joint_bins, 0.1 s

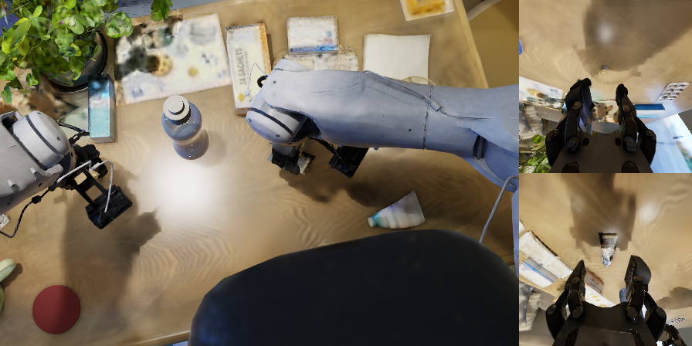R joints -11 -69 -11 -81 167 -20 -80, 374 -92 73, -9 -14 -99, -73 69 -3, 74. L joints -24 -67 74 -86 88 -19 16, 415 293 74, 3 -2 -100, -45 89 -3, 40. Camera 187 20 1059, 16 -4 -99, -22 -97 0

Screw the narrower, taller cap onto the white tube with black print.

126 128 130 129 127 128 129 157 129 127 127 129 126 127 127 87
